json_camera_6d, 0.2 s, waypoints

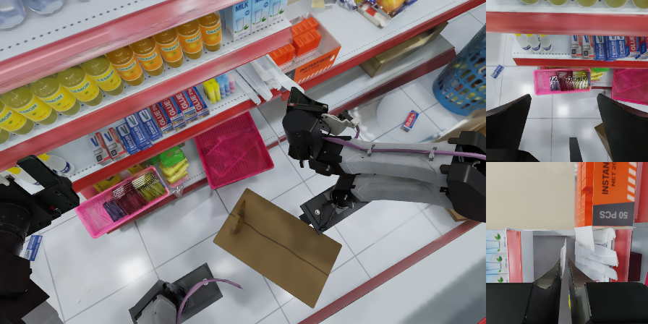R 144 -191 669, 23 -87 44, 10 47 88, 7. L -356 55 428, -43 -50 75, 86 -47 18, 87. Camera 1154, 0 -34 -94
{"right": {"position": [0.144, -0.191, 0.669], "rotation": [0.969, 0.154, -0.194, 0.102, 0.468, 0.878], "gripper": 0.007}, "left": {"position": [-0.356, 0.055, 0.428], "rotation": [-0.266, -0.729, -0.631, 0.863, -0.472, 0.181], "gripper": 0.087}}

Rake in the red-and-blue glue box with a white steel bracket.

{"right": {"position": [0.179, -0.194, 0.656], "rotation": [0.954, 0.255, -0.155, 0.021, 0.464, 0.886], "gripper": 0.000}, "left": {"position": [-0.356, 0.055, 0.428], "rotation": [-0.266, -0.728, -0.632, 0.863, -0.472, 0.181], "gripper": 0.087}}
